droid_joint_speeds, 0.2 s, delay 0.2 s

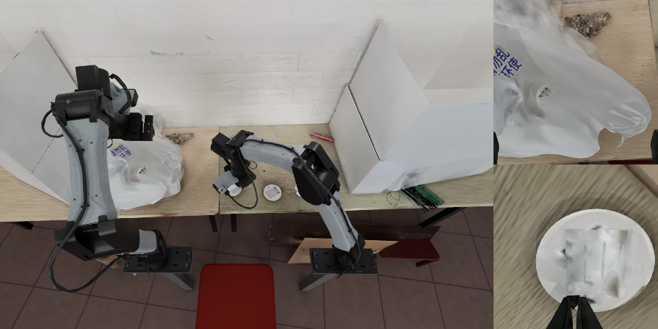R joints 53 129 105 -66 0 -79, 263 43 28, -1 -1 -100, 74 67 -1, 7. L joints 12 76 98 -83 6 10, 274 341 306, 49 0 -87, 1 -100 1, 98. Camera -186 41 867, 54 -2 -84, 0 -100 3

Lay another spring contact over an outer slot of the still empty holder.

[0.00, 0.01, 0.02, -0.01, 0.00, 0.00, 0.97, 0.00, 0.00, 0.00, 0.00, 0.00, 0.00, 0.00]
